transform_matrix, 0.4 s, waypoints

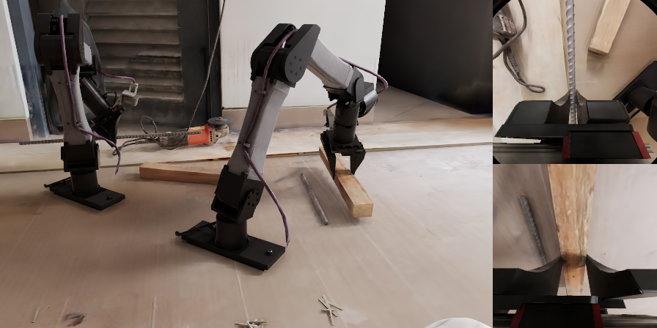R 397 -318 52, 28 15 -95, 57 -82 4, 47. L 180 321 90, 33 -43 -84, -78 -62 0, 10. Camera -591 -637 464, 79 50 -36, 53 -85 0
right matrix: 0.772 0.571 0.280 0.397 0.553 -0.820 0.146 -0.318 0.313 0.043 -0.949 0.052; gripper: 0.047
left matrix: 0.525 -0.783 0.334 0.180 -0.656 -0.622 -0.427 0.321 0.542 0.005 -0.840 0.090; gripper: 0.010

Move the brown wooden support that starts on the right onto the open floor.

right matrix: 0.775 0.589 0.227 0.386 0.563 -0.808 0.176 -0.314 0.287 -0.009 -0.958 0.029; gripper: 0.004
left matrix: 0.524 -0.783 0.335 0.180 -0.657 -0.622 -0.426 0.321 0.542 0.004 -0.840 0.090; gripper: 0.000
